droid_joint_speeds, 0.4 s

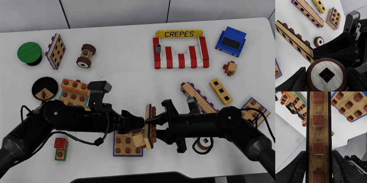R joints 19 81 -42 69 45 27, 248 -67 184, 20 77 -61, -76 -27 -59, 31. L joints -35 86 -63 -54 45 14, 247 -14 242, 10 -78 -62, -33 -61 72, 51. Camera 24 -13 940, 40 -2 -92, -6 -100 0

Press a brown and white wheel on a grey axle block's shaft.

[0.00, 0.00, 0.00, 0.00, 0.00, 0.00, 1.00, -0.02, -0.01, 0.02, -0.01, -0.02, 0.01, 0.90]
